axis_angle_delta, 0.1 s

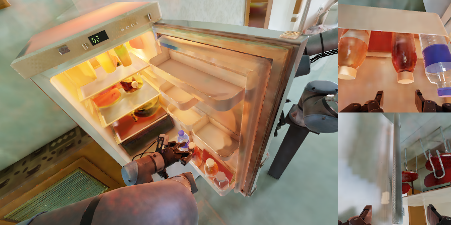R 97 -43 240, -41 76 -50, -88 -47 0, 88. L 342 142 170, -7 -86 -50, 100 -9 0, 54. Camera 12 381 808, 62 -39 -68, -69 -67 -25

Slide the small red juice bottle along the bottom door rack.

right position: 0.0 0.0 0.0; rotation: -0.35 -0.93 0.10 0.1; gripper: 8.7
left position: 1.7 -0.4 -0.4; rotation: 0.04 0.04 1.00 1.4; gripper: 5.4
